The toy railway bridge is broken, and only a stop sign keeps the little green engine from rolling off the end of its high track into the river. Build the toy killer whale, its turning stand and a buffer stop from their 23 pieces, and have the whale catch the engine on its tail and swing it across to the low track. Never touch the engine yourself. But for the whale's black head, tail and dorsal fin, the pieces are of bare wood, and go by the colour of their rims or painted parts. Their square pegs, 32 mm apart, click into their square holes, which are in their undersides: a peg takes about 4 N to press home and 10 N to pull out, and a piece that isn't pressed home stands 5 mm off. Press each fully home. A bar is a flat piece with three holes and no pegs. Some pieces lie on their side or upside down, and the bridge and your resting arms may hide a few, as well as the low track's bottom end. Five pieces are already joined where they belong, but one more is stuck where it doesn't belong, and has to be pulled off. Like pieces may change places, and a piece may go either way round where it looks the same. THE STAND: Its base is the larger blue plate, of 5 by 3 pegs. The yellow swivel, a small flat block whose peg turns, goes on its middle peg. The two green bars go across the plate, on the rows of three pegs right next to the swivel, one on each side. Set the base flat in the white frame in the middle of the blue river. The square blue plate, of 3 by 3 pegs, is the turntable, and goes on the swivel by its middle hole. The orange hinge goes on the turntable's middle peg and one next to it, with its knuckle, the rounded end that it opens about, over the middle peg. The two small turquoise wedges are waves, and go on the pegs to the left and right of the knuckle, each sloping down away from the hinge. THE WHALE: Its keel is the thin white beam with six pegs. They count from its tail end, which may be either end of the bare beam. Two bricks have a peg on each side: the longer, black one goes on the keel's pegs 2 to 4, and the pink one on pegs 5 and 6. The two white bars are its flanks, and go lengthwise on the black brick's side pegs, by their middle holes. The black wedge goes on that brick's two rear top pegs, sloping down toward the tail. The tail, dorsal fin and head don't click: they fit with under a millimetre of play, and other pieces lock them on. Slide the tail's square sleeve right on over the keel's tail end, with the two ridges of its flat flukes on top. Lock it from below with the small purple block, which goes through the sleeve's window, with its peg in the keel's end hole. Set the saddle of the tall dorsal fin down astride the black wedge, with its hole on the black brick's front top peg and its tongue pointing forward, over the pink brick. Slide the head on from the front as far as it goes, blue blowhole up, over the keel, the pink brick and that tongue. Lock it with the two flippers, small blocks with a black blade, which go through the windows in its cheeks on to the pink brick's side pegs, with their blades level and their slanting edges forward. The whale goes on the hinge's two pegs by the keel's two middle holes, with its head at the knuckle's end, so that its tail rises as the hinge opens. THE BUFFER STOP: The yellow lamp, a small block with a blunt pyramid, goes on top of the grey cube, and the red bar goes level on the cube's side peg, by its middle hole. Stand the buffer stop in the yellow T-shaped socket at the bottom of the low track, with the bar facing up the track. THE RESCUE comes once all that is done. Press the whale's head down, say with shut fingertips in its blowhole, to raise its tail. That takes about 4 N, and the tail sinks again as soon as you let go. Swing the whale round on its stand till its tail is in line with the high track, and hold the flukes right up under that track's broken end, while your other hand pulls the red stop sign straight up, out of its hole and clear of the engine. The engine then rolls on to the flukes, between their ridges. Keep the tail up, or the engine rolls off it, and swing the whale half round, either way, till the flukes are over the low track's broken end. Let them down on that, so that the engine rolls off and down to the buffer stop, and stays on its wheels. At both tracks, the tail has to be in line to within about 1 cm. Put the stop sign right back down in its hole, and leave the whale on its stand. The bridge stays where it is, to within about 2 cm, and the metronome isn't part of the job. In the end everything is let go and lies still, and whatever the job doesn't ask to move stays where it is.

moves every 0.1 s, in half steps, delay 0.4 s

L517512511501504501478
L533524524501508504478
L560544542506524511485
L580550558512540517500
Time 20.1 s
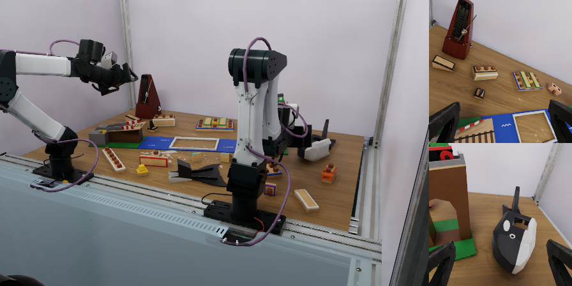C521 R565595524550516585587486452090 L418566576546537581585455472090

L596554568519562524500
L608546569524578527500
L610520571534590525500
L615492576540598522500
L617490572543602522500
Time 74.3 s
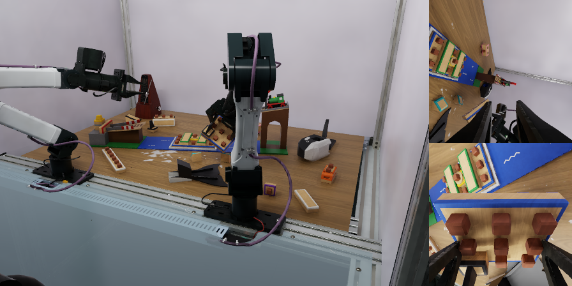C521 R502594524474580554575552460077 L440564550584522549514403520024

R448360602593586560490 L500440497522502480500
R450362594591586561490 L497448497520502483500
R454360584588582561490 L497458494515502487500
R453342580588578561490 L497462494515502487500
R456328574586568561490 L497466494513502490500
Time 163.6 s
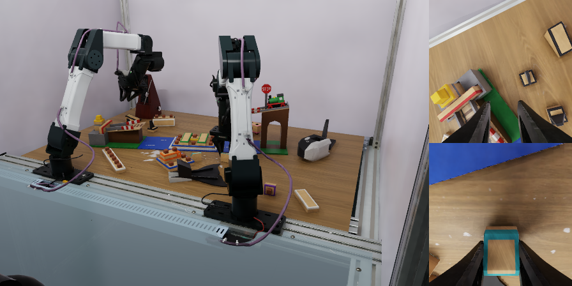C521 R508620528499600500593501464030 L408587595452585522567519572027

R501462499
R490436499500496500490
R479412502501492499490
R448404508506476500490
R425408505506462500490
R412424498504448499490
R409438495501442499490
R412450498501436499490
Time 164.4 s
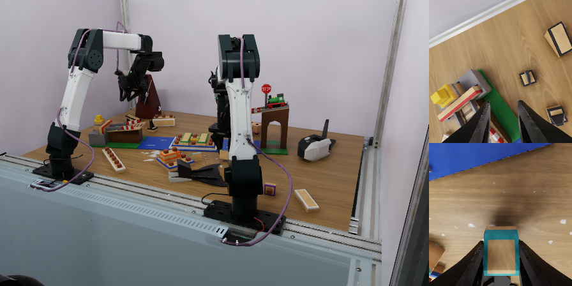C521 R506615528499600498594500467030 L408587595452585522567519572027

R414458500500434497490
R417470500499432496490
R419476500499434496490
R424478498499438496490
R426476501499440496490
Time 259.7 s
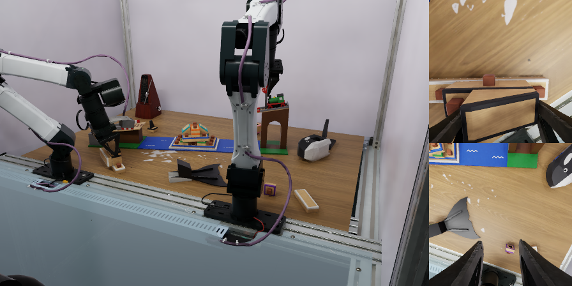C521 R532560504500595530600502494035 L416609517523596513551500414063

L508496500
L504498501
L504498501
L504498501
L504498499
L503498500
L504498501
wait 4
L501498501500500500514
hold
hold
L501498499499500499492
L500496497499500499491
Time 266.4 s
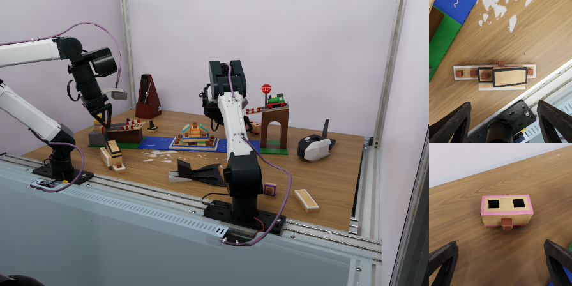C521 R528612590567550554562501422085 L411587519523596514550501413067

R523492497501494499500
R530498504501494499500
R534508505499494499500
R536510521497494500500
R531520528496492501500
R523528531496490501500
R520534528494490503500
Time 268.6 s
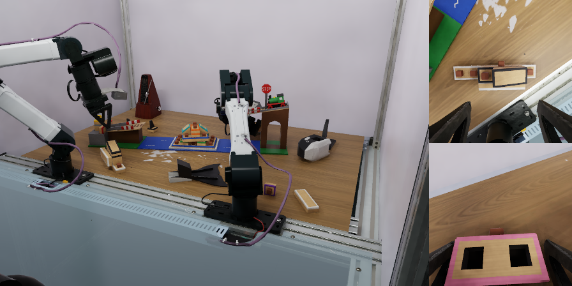C521 R542618598569548555561502421085 L411587519523596514550501413067

R497508500
R500506497
R501504499
R503504497
R503504497
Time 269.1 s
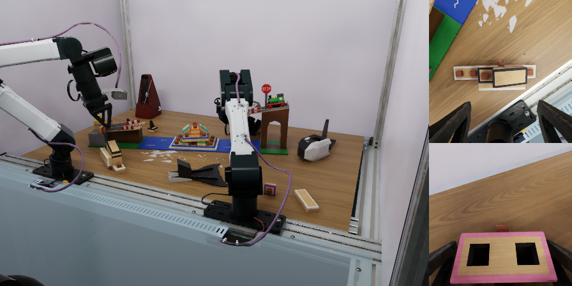C521 R541618599567549556563502423085 L411587519523596514550501413067

R503502497
R503502497
R503502497
R503502497
R503502497
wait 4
R500502497500500500465
R500502497499500499465
R499500499500500500477
R499498499500500500488
R500498500500500500488
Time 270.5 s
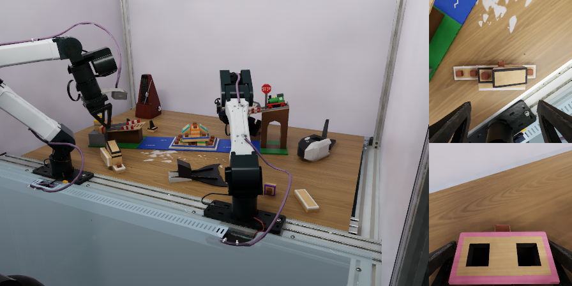C521 R541619599566550556564502423079 L411587519523596514550501413067

R500498500500500500488
R499478499 L513484507497496494505
R499460499 L524470512496492490505
R484442504499496501490 L544448521491482475500
R470424510500492503490 L554438525485474463500
R438418523500484506490 L564430526481464448500
R409410536504476510490 L570424526477456438500
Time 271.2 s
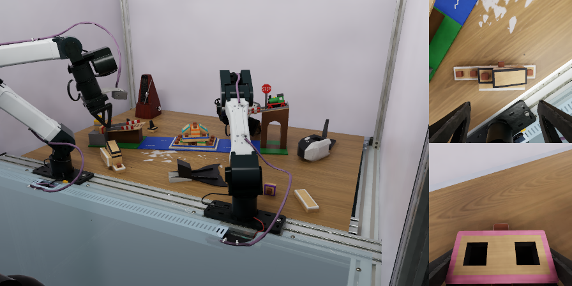C521 R542619599566550556564501423063 L412586519524596514550500414069

R371404553512464520490 L574422522474454430500
R342402561517458525490 L575418523472450425500
R328402562519454535490 L578414523472450423500
R324398560522452541490 L578408526474448418500
R325392553525452555490 L580410530474452421500
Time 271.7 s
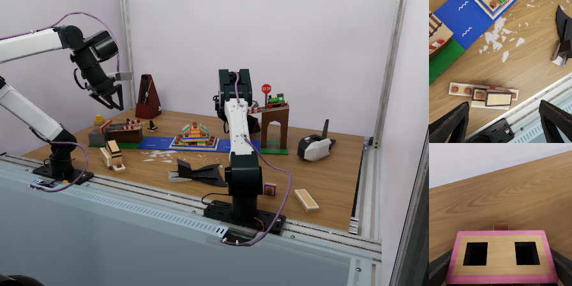C521 R537617600563553557567499426063 L421574525543589514564481426071

R325394545525454563490 L580420533474452427500
R333386528521454576490 L582436536475460437500
R338368518519456583490 L584444537478464445500
R351354498514458592490 L577470539485472461500
R364336482510460599490 L568490539490478473500
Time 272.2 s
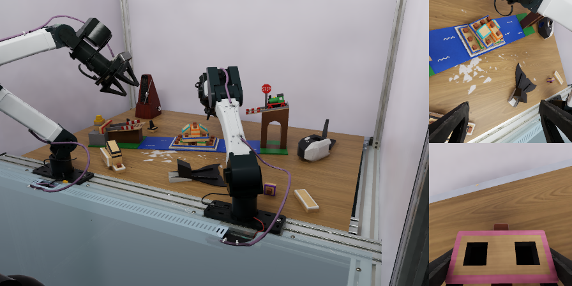C521 R508607610534557575583520447063 L433560530572566522567444451071

R381318456501464602490 L544502532496484484500
R393296438496466605490 L524500521500490489500
R407284415489470603490 L509498514503492491500
R420288396480472601490 L503494508503496491500
R433320371464474594490 L500498506503496494500
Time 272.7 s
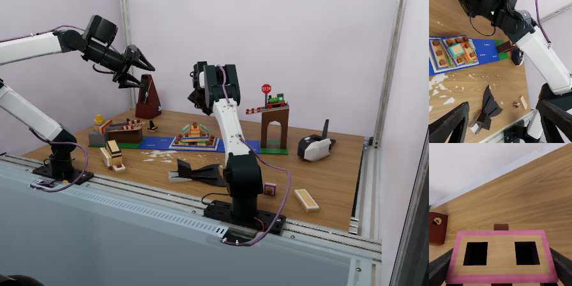C521 R484598611491561579573558464063 L447553534582550527557424469071

R437358352450474588490 L499502504
R434396333437472581490
R433416320429472576490
R435426311426474567490
R438426308426474562490
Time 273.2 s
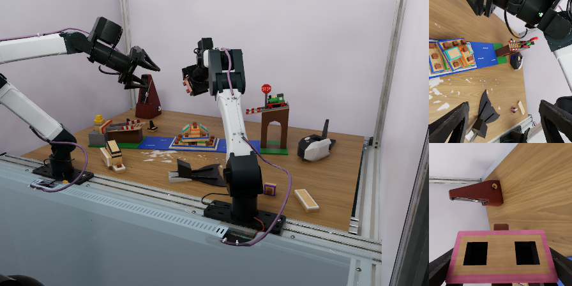C521 R471573598450554568538584461063 L449554536583548529556422471071

R443430318431476553490
R446436330437478545490
R450448348444478537490
R452456361449480532490
R460460383459482527490
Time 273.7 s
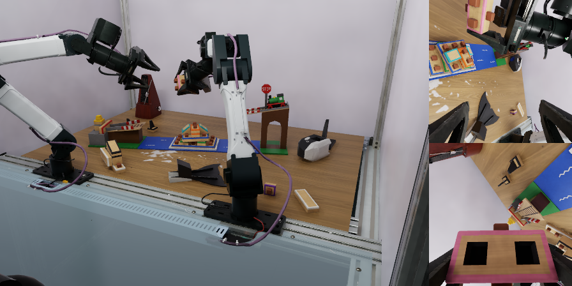C521 R463567570425553539512569429063 L449554536583547530555422471071

R468460399468484522490
R474454427479486519490
R480450447487488516490
R483450458495490514490
R485452463496492513490
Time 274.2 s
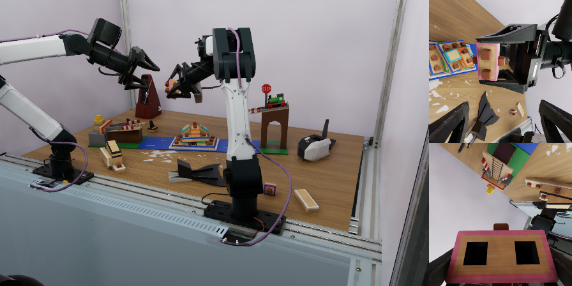C521 R457566549416550518508546412063 L449554536583547530555422471071

R485452466499492513490
R485452466499492513490
R487456468499492513490
R490468476497494509490
R494488489497496506490
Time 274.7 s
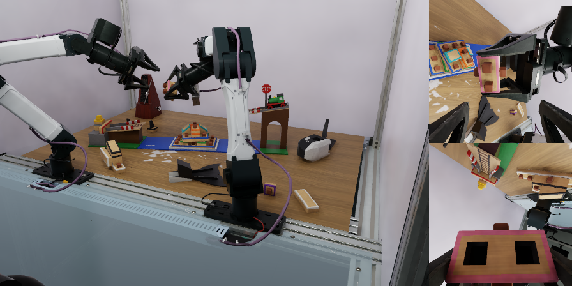C521 R456566545414550514509540409063 L449554536583547530555422471071

R499504499
R500510506
R500510506
R502510507
R502510507
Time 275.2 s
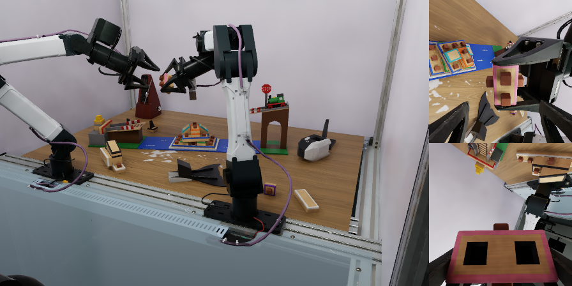C521 R454559540411544510510541409063 L449554536583547530555422471071

R502510507
R502510507
R502510507
R502510507
R500508506
R501506504
R501502504
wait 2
L514506505
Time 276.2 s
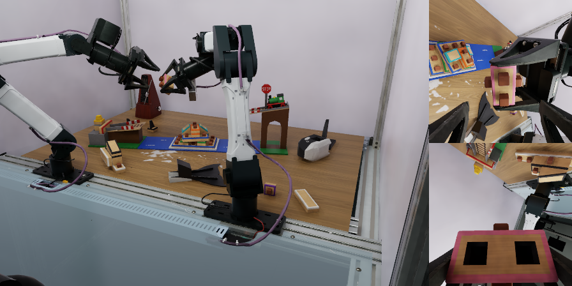C521 R454560540411544510510540409063 L449554536583547530555422471071

L527514510
L541520515499498501500
L545516519
L541504521503498494500
L536498521504496493500
L528486517507498490500
L528484517507498490500
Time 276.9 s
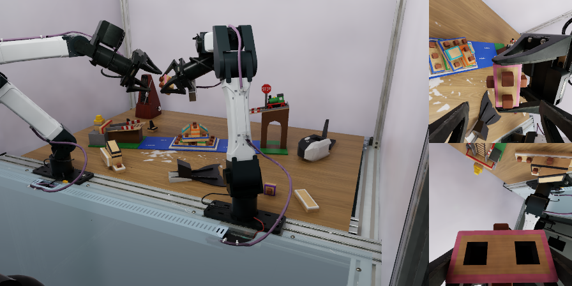C521 R454560540411544510510540409063 L451557537582550529557423472071

L527490515506498491500
L523490514506498491500
L523490511506498491500
L523492511504498493500
L524492512504498493500
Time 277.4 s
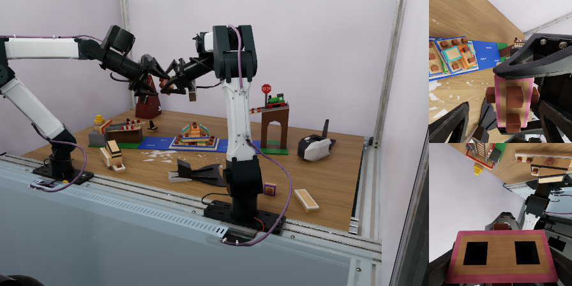C521 R454560540411544510510540409063 L457561539581551529558424472071

L519492513504498493500
L513488510504498493500
L509484508504498493500
L509484508504498493500
L509484508504498493500
